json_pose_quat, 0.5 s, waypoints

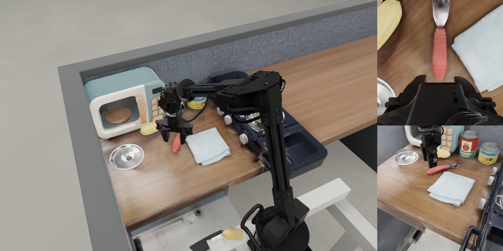R 347 75 51, -1 -1 -100, -61 -79 1, 34. Camera -145 265 621, 64 -30 -71, -43 -90 0
{"arm": {"position": [0.347, 0.075, 0.051], "rotation": [0.005, 0.947, -0.322, -0.001], "gripper": 0.034}}

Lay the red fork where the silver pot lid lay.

{"arm": {"position": [0.346, 0.074, 0.013], "rotation": [0.004, 0.946, -0.323, -0.002], "gripper": 0.033}}
